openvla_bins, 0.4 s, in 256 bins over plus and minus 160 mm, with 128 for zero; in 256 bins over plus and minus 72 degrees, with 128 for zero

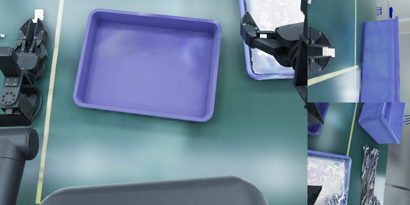R 238 -185 687, -9 -65 75, 99 -17 -3, 108. L -312 -205 928, 3 -89 45, 100 0 -5, 19. Camera 853, -5 -23 -97

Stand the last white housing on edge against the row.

128 128 128 128 128 128 255 128 125 130 128 128 128 0
